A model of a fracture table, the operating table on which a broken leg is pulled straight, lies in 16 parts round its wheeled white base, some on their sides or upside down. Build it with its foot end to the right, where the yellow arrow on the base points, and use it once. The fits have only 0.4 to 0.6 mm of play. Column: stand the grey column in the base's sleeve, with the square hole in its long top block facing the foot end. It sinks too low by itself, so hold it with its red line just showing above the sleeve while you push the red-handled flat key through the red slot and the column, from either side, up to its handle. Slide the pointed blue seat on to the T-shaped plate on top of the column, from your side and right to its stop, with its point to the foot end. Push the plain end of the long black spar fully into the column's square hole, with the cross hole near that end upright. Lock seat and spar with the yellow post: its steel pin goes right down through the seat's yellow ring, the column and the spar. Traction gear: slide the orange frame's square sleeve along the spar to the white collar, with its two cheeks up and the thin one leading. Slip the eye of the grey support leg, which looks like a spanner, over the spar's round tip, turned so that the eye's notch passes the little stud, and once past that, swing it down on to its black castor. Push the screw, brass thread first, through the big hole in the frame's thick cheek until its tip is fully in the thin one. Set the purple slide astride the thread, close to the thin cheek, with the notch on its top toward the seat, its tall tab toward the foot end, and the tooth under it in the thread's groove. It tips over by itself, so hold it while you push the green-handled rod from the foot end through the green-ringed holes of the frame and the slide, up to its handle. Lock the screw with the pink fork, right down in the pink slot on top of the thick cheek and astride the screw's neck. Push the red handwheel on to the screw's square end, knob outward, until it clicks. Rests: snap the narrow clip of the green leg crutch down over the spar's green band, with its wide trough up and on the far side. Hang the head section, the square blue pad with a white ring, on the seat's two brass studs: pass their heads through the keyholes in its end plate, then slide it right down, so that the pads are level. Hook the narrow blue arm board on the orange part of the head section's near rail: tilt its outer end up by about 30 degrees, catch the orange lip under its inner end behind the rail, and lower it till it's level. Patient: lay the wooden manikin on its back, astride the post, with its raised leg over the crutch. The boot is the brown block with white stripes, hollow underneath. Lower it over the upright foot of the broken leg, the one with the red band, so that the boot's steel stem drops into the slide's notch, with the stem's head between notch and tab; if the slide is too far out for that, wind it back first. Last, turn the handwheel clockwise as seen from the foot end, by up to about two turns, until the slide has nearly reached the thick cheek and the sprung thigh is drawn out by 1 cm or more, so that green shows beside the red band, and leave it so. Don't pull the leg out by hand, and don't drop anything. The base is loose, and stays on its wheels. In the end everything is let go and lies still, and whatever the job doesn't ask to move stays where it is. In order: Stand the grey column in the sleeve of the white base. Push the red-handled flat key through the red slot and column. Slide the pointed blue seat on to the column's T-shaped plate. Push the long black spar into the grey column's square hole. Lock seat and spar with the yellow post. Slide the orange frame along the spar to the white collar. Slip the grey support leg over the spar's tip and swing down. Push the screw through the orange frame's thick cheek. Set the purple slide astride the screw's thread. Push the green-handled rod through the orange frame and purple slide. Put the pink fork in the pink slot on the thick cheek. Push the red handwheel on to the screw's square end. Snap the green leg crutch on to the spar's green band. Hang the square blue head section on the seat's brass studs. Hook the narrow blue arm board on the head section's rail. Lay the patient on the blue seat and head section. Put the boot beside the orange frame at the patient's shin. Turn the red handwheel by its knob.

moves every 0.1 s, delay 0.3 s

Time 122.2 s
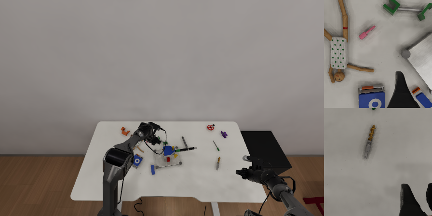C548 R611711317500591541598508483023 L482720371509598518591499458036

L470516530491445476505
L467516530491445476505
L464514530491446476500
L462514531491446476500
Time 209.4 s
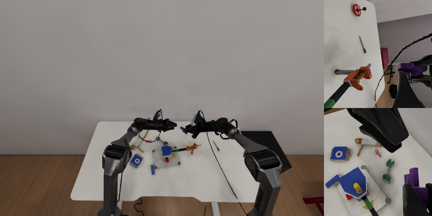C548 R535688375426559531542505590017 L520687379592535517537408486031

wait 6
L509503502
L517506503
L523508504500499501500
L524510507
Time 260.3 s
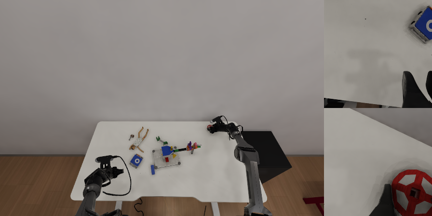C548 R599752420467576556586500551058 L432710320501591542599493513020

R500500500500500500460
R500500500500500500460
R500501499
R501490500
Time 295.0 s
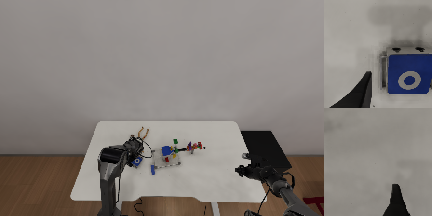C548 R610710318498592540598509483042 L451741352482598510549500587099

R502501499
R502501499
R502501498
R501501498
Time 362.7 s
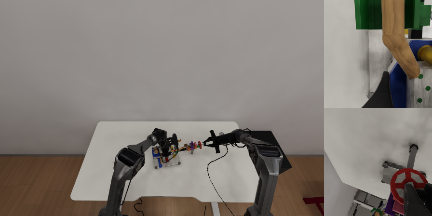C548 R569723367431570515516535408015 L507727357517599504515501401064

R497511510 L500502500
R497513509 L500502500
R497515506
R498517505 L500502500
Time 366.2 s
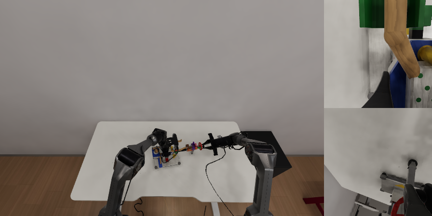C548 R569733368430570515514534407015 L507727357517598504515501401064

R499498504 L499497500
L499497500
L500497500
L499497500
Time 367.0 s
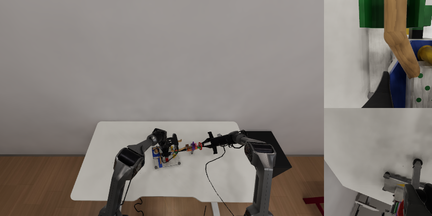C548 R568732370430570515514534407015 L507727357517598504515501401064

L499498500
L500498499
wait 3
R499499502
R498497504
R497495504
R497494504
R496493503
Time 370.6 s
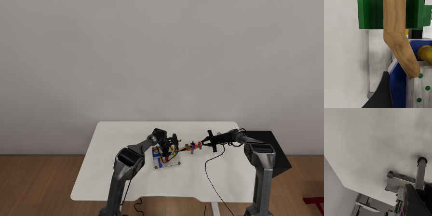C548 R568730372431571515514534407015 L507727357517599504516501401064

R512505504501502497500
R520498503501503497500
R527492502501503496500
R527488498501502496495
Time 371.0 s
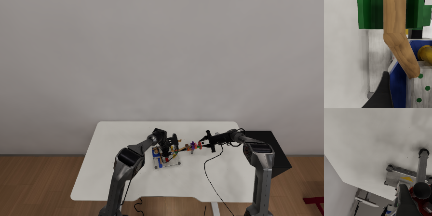C548 R564729371428568513515534407027 L507727357517599504516501401064

R523487494501502497495
R510494487500501498483
R500501482500501498485
R495504483500500498484
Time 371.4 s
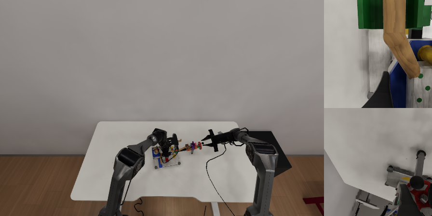C548 R569726371430569515514534407025 L507727357517599504516501401064

R494505489502501498491
R493503496
R493502500502501498500 L501500501
R495502502502501498500
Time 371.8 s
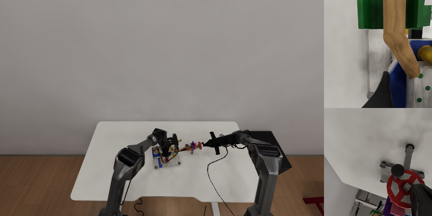C548 R568725365430570513514532406000 L507727357517599504516501401064

R497502502
R498502502 L502500501
R496502501 L502500501
R497502500 L502500501
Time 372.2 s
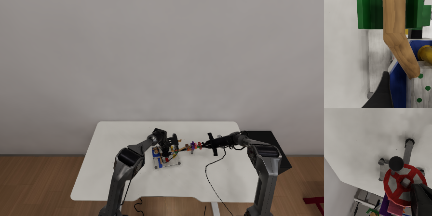C548 R565725363430570514514533407000 L507727357517599504516501401064

R497501500 L502500501
R497501500 L502500501
R497501500 L502500501
R497501500 L502500501
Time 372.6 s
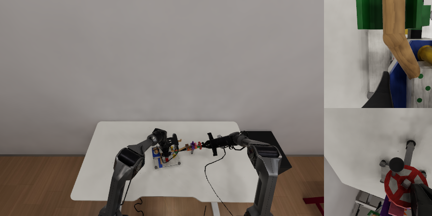C548 R565725364431570515513534407000 L507727357517599504515501401064

R497501500 L502500501
R497501499
R497500499
R498500499
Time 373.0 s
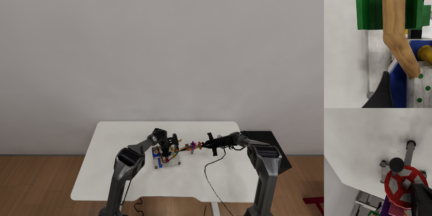C548 R565725364431571516513534407000 L507727357516599503516501401064

R498500499
R498500498
R498500499
R498500499
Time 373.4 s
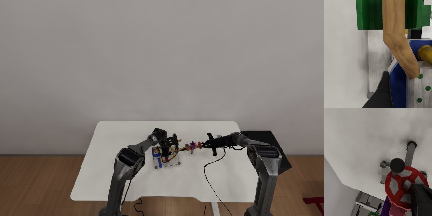C548 R565726364431571516513534407000 L507727357516599503516501401064

R497500498
R496500498
R495500498 L502500500
R494500498 L502500500
R493500498 L502500500
R492500497 L503500500
R492500497 L502500500
R492500497 L502500500
R492500497 L502500500
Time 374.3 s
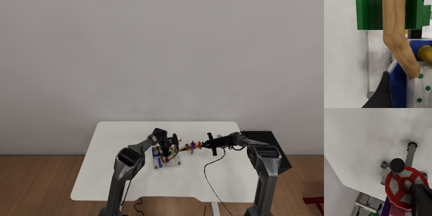C548 R565726364432571517513535407000 L507727357516599503516501401064

R492499496 L502500500
R492499496 L502500500
R492499496 L502500500
R492499496
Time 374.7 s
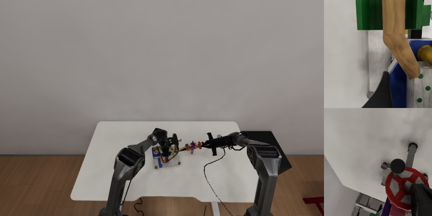C548 R565726365432572517513535407000 L507727357516599503516501401064

R492499496
R492499496
R492499496
R492499496
R492499496
R493499496
R495499497 L500500500
R498499497 L499500500
R499499497 L499500500500501500518
R501499498 L498500500500500500518
R501499498 L499500500500500500515
R500499498 L490503500
R500500498 L483505501498498503500
R500500498 L481505502498498503500
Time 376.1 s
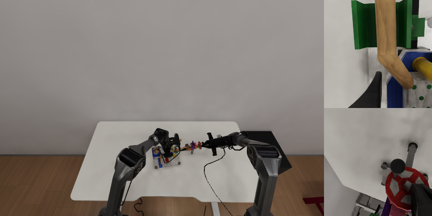C548 R565726365432571517513535407000 L511726357518598505514502401079

R500500498 L483505501498498503500
R500499498 L485505500498499502500
L490504498
L494502498
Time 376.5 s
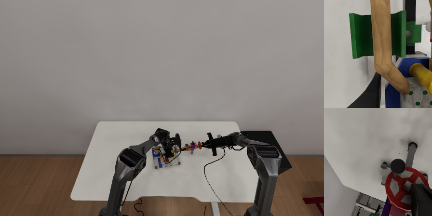C548 R565726365432571517513535407000 L511726357518598505514502401080

L499500498
hold
hold
R508493498 L498490499
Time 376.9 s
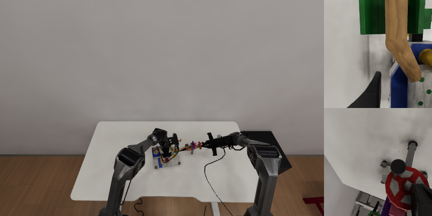C548 R565725364431571516513534407000 L508727357517598504516501401080

R514486496 L496480498
R525477493501500498500 L494472498
R535471494504500496500 L492468500500498500500
R553474482515495484500 L483465503502493498500
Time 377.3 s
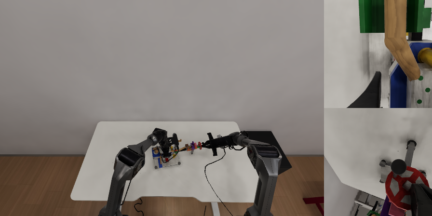C548 R565725363430570515515534407000 L507726357517599504515501401080

R568479471524490473500 L474464505503488496500
R575486459531483463500 L454464504505479494500
R578490455534478458500 L440466502505472493500
R576493450533475455500 L431474496504465491500
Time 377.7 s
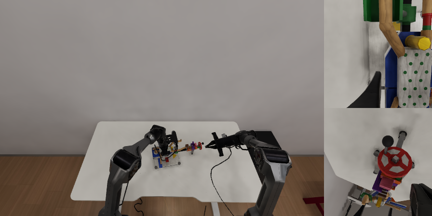C548 R572716357432572513524539411000 L504716356517598505517502401080

R574495448531473453500 L428481493504462491500
R566497451526473454500 L428490485504459491500
R560498455523474456500 L428495480504458491500
R549498466518480463500 L431499473504457491500
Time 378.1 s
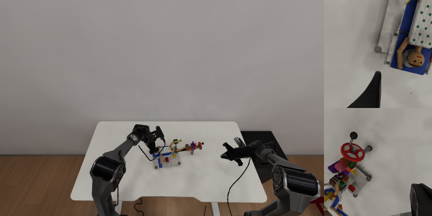C548 R590711338458588524564547439000 L483706355519597513544504410080

R542498474514484469500 L433501468504456491500
R533498485511491477500 L438505461505455492500
R528497492509494481500 L442508456506454493500
R523497498508498486500 L452509457506458494500
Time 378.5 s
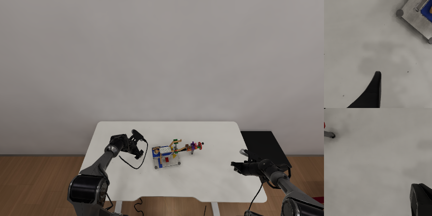C548 R603711321484593533592526472000 L458704346518595524579501439080

R521496500507500488500 L460509461506461494500
R519496503506502491500 L471508470506469496500
R518496505506503493500 L478507477505475497500
R517495506505504494500 L485504486505482498500
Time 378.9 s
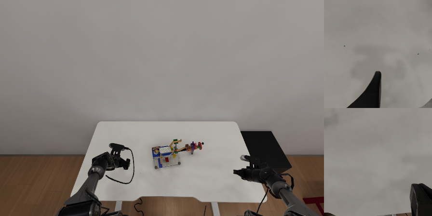C548 R606712316493593536598514484000 L440707330509594534598497481080

R517495506505504494500 L489502491504486498500
R516495506505505494500 L492501496503490499500
R516495507506505494500 L494500498503492499500
R513496506505504495500 L495499501503494499500
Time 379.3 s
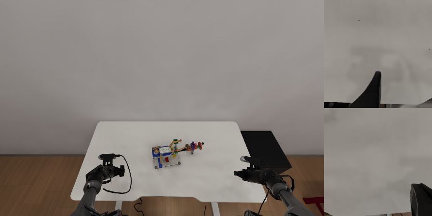C548 R607712315494593537598512486000 L434710320503592538600494505080

R509498504503503497500 L496498503503495500500
R505499502 L497498504503496500500
L497498504502497500500
L497498504502497500500
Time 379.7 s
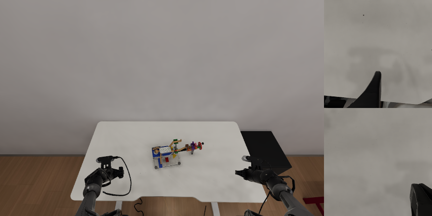C548 R610711316499592540598508483000 L432711318502592539599493511080

L498498504
L498498504
L498499503
hold
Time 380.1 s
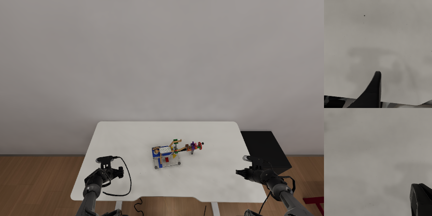C548 R611711317501591541598507482000 L432711319501592540599493513080

hold
hold
hold
hold
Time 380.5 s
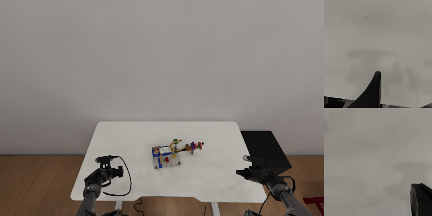C548 R611711317501591541598507482000 L432710319500591541599493514080

R492503506497502507500
R485505513495504514500
R469509530490508528514
R456512544486511539507
R445513557485513547508
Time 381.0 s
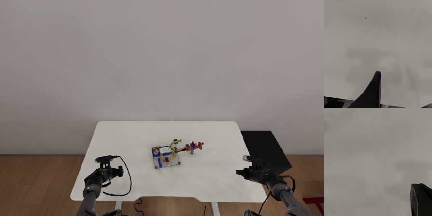C548 R611711317499592540598509481000 L432710320501591541599493514080

R439514564484514551500
R438514569486515552512
R440513571487515552509
R447513569490515549511
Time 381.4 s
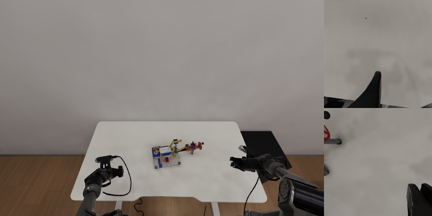C548 R600716332467590529584542465009 L432710320501591541599493514080

R453513567492515546507
R463511555495513538507
R471508545497511532500
R476503529499507522500
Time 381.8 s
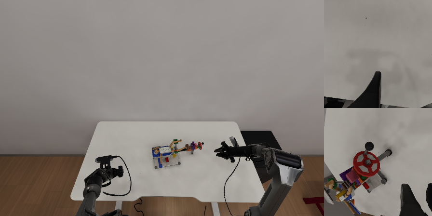C548 R583724354430566527544570444024 L432710320501591541599493514080

R477499518501504515500
R478496508502501508500
R478494503502500505500
R482494501503499504500
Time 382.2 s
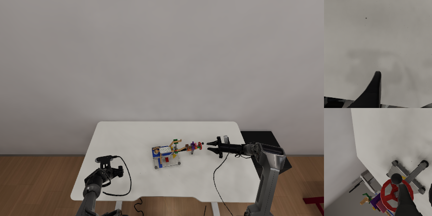C548 R575729367417544535514576436029 L432710320501591541599493514080

R485495499502499503500
R490495500502499502500
R493496500
R494496500
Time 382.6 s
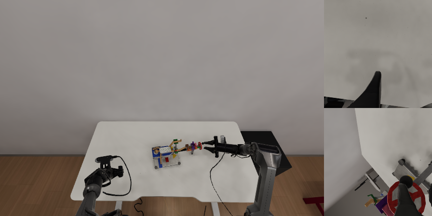C548 R570729368416541536510576436029 L432710320501591541599493514080

R494496500
R494496500
R494496500
R495496500
R496496500
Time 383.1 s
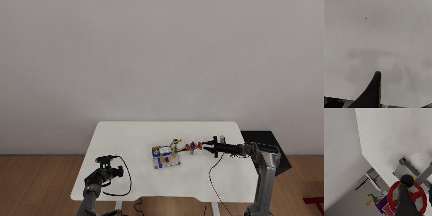C548 R570729368416540536510577436029 L432710320501591541599493514080

R498497499
R499497499
R500498500
R501498501
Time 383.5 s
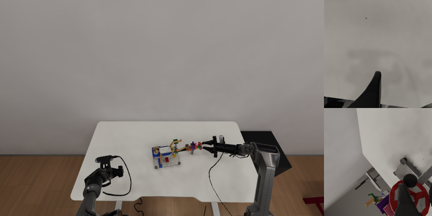C548 R568728368415540536510577437029 L432710320501591541599493514080

hold
hold
R497499500
R492498499
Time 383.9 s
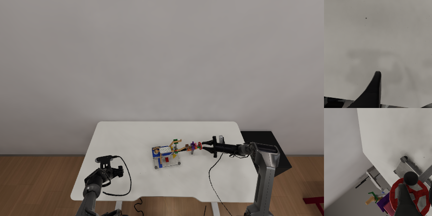C548 R568728368415539535509577437029 L432710320501591541599493514080

R491498498
R490499498500501500500
R492501498
R494502499
R496502499
R496503499
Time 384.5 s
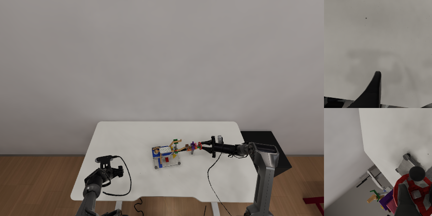C548 R565727367415538536508578438029 L432710320501591541599493514080

R496503499
R496503499
R496503498
R497502498
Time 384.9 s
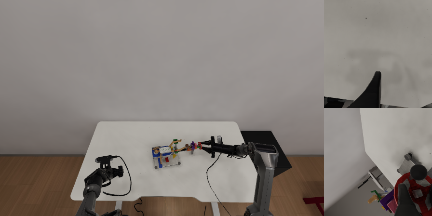C548 R564727367415538537507578438029 L432710320501591541599493514080

R497503498
R497502498
R497502498
R497502498
R497501498
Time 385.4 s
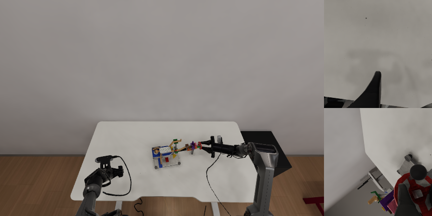C548 R564727368416538538508578438029 L432710320501591541599493514080

R497501498
R498501498
R498501498
R498500498
R498500498
R498501498
R498500498
R498500499
R498500499
R498500499
R498500499
R498500499
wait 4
R498500499
R498500498
R497500498
R497500498
R498500499
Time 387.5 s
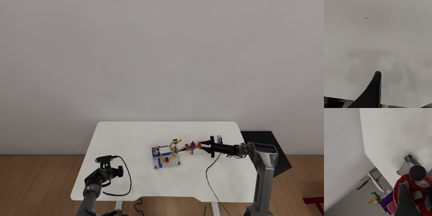C548 R564727368416539538508578438029 L432710320501591541599493514080

hold
hold
hold
hold
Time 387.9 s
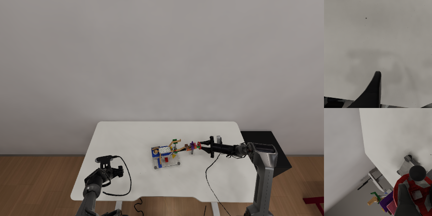C548 R563727368416538538507578437029 L432710320501591541599493514080

R511500502
R522500504
R529500505
R535499508
R539496504501502494506
R543493499503502489506
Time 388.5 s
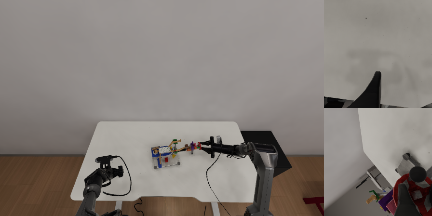C548 R563727366414538535510577438029 L432710320501591541599493514080

R548486481506498476513
R552481465508494466511
R560481450511491456517
R567482444514490452512
